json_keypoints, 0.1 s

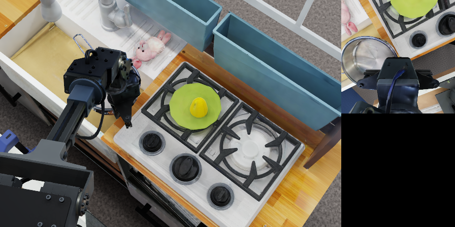R 243 130 72, -2 -2 -100, -46 -89 3, 7. Camera 79 -118 753, 29 24 -93, 64 -77 0
{"arm": {"points": [245.5, 132.8, 192.3, 249.0, 142.6, 71.9, 236.5, 118.2, 72.7]}}

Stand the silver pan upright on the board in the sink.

{"arm": {"points": [250.8, 165.5, 184.4, 250.9, 169.8, 64.1, 241.8, 152.0, 65.1]}}
